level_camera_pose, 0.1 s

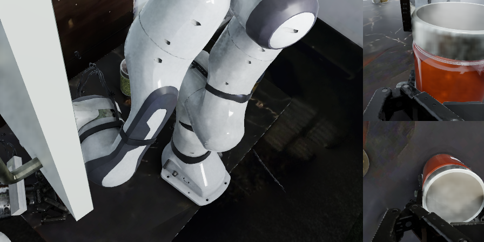R -153 895 323, 0 100 0, 19 0 -98, 78. L -140 968 327, 91 30 29, 30 0 -95, 81. Camera 1004, 13 85 51, 99 -15 0
R462724331500600500519500402078 L465742332591530529530500405081

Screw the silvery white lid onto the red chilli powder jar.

R462725330500600500483500402037 L465742332591530529530500405041
